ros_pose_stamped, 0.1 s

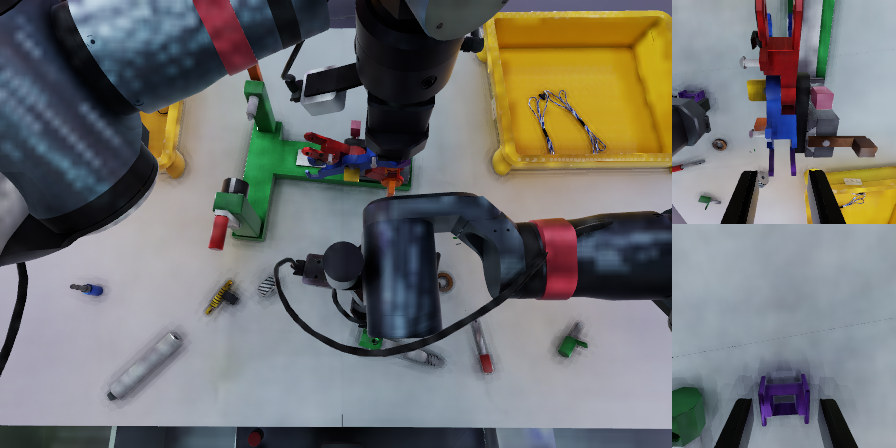R 215 -54 25, 5 0 -100, 98 -17 5, 45. L 382 -66 196, 0 -7 -100, 99 -11 1, 33. Camera 143 3 602, 29 0 -96, 1 -100 0
right_pose: {position: {x: 0.2152, y: -0.0545, z: 0.0248}, orientation: {x: 0.764, y: 0.645, z: 0.017, w: 0.015}}
right_gripper: {position: 0.0447}
left_pose: {position: {x: 0.3823, y: -0.0663, z: 0.1960}, orientation: {x: 0.744, y: 0.667, z: -0.023, w: 0.025}}
left_gripper: {position: 0.0328}

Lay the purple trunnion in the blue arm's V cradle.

right_pose: {position: {x: 0.2142, y: -0.0546, z: 0.0216}, orientation: {x: 0.763, y: 0.646, z: 0.018, w: 0.015}}
right_gripper: {position: 0.0453}
left_pose: {position: {x: 0.3825, y: -0.0663, z: 0.1962}, orientation: {x: 0.744, y: 0.668, z: -0.023, w: 0.026}}
left_gripper: {position: 0.0331}
